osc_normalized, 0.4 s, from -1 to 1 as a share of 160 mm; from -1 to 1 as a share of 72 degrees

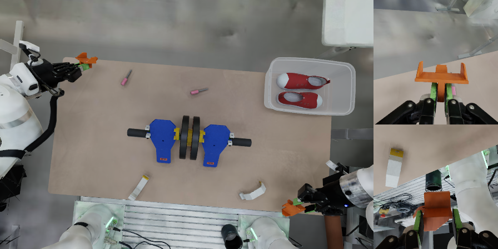R 233 -406 159, -54 31 -78, -49 -87 0, 42. L 668 410 138, 57 -59 -57, -41 -80 43, 10. Camera 448 11 819, 5 0 -100, 8 -100 0

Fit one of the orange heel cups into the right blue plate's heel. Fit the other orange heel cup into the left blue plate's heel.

[0.001, 0.002, 0.000, 0.000, 0.000, 0.000, 0.97, -0.087, -0.139, 0.075, -0.005, 0.048, -0.029, 1.00]
